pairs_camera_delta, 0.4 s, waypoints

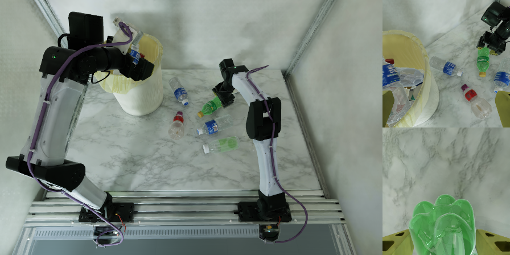R 145 -141 1012, -14 30 94, 50 84 -19, 54. L -163 -218 626, 48 -31 82, 77 59 -23, 91. Camera 851, 1 -51 -86

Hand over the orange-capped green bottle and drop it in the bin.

R: position x=-61 y=-76 z=-119 rotation rx=+26.8 ry=-16.7 rz=-2.7 grip=-40 | L: position x=+6 y=+4 z=+15 rotation rx=-2.1 ry=-0.7 rz=+1.2 grip=+1
